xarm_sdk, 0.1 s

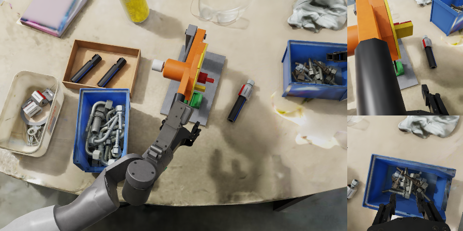R 613 -408 180, 47 18 -87, 17 -98 -11, 36. L 451 -25 137, 71 -43 -55, -51 -86 0, 45. Camera 118 9 1100, 34 0 -94, 0 -100 0
right.set_servo_cartesian([612.6, -408.5, 179.5, -172.6, -29.2, 6.4])
right.set_gripper_position(418)
left.set_servo_cartesian([451.4, -25.0, 137.3, 179.6, -56.4, -30.5])
left.set_gripper_position(531)

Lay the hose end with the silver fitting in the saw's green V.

right.set_servo_cartesian([612.5, -408.5, 179.4, -172.7, -29.1, 6.4])
right.set_gripper_position(426)
left.set_servo_cartesian([454.1, -80.4, 108.8, 180.3, -57.9, -30.0])
left.set_gripper_position(536)
